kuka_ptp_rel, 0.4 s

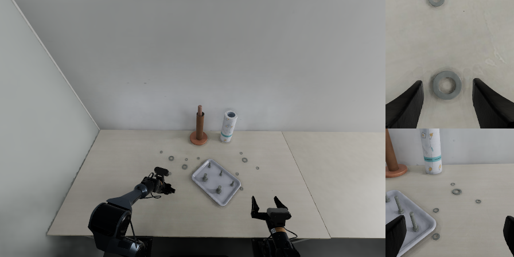R joints 1 0 2 6 19 -2, 180 -292 175, 97 -1 -24, -1 -100 -3, 100. L joints -17 93 -38 -2 22 1, 288 207 42, 31 -10 -95, -29 -96 0, 50. Camera -61 43 952, 66 0 -75, 0 -100 0

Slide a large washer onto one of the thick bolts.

L: PTP_REL {A1 0.11, A2 1.42, A3 1.32, A4 -0.41, A5 -2.77, A6 0.54}
L: GRIP(49.6)
